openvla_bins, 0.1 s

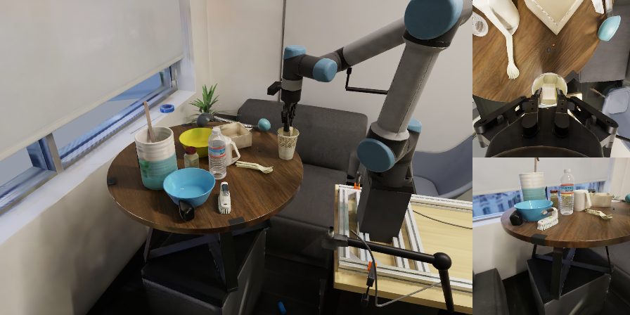R 204 -126 1357, 0 86 51, 43 -46 78, 28. Camera 733, 0 -86 -51

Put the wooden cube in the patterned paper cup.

128 131 130 128 128 128 1
